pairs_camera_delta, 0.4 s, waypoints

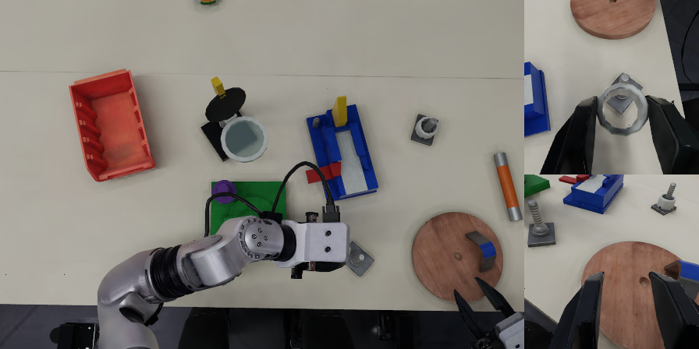R 308 172 763, -44 -75 50, 86 -50 2, 33. L 113 110 752, 78 18 60, -5 97 -23, 34. Camera 851, 0 -21 -98

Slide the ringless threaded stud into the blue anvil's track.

R: position x=-122 y=-26 z=+21 rotation rx=-7.2 ry=-3.9 rz=-17.6 grip=-1 | L: position x=-143 y=-66 z=-40 rotation rx=+7.0 ry=-5.9 rz=-4.3 grip=-12
